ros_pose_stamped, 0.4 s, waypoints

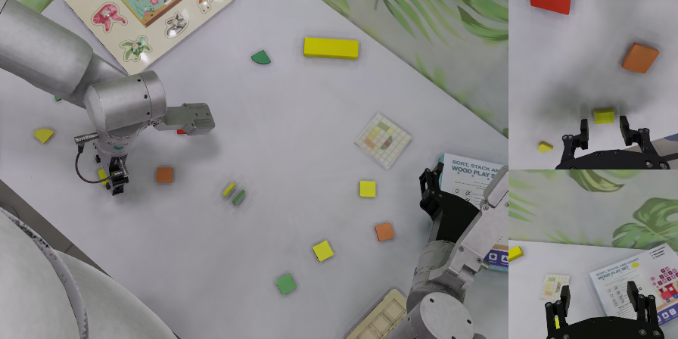R 462 -205 193, 80 16 -57, 17 -98 -3, 71. L 190 225 28, -28 15 -95, -47 -88 -1, 40. Camera 166 -95 1004, 17 14 -98, 63 -77 0
right_pose: {position: {x: 0.4624, y: -0.2051, z: 0.1931}, orientation: {x: -0.884, y: -0.069, z: -0.459, w: 0.055}}
right_gripper: {position: 0.0706}
left_pose: {position: {x: 0.1904, y: 0.2254, z: 0.0278}, orientation: {x: -0.958, y: 0.239, z: 0.155, w: 0.042}}
left_gripper: {position: 0.0401}

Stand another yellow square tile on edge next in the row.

left_pose: {position: {x: 0.1906, y: 0.2245, z: 0.0162}, orientation: {x: -0.959, y: 0.234, z: 0.155, w: 0.040}}
left_gripper: {position: 0.0399}
